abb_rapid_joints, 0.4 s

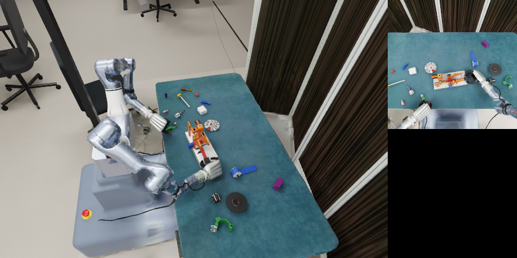R joints 42 -98 6 -56 -85 49 51, 429 -122 58, -17 97 -20, 99 17 -1, 44, tips -23 93 113, -39 129 134, -34 78 77, -48 82 64, -65 80 58. L joints -16 -90 9 -92 105 61 84, 239 187 19, 46 19 -87, 40 -92 1, 44, tips -4 94 122, 12 128 148, 13 82 71, 32 78 72, 49 80 66. Camera 225 -829 1142, 12 65 -75, 98 -19 -1
T_ROB_R: MoveAbsJ [41.8,-98.0,5.7,-56.1,-84.8,49.2,51.4], vmax, fine, tool0;
T_ROB_R: g_MoveTo 43.6;
T_ROB_R: Set_thumb [-23.3,93.3,113.0];
T_ROB_R: Set_index [-39.4,129.0,134.1];
T_ROB_R: Set_middle [-34.3,77.5,77.1];
T_ROB_R: Set_ring [-47.5,81.6,64.4];
T_ROB_R: Set_little [-65.3,80.3,58.2];
T_ROB_L: MoveAbsJ [-16.1,-89.9,8.8,-92.5,105.2,60.6,83.6], vmax, fine, tool0;
T_ROB_L: g_MoveTo 44.2;
T_ROB_L: Set_thumb [-4.3,94.2,121.9];
T_ROB_L: Set_index [11.7,128.1,147.9];
T_ROB_L: Set_middle [13.1,81.6,71.5];
T_ROB_L: Set_ring [32.4,78.4,72.2];
T_ROB_L: Set_little [49.3,80.3,65.6];

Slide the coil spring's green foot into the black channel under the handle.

T_ROB_R: g_MoveTo 48.0;
T_ROB_R: Set_thumb [-23.1,93.8,112.4];
T_ROB_R: Set_index [-39.4,128.9,134.1];
T_ROB_R: Set_middle [-34.2,77.5,77.0];
T_ROB_L: MoveAbsJ [-16.4,-91.9,8.9,-88.8,105.8,61.2,81.6], vmax, fine, tool0;
T_ROB_L: g_MoveTo 41.0;
T_ROB_L: Set_thumb [-4.3,94.1,122.0];
T_ROB_L: Set_index [11.7,128.2,147.9];
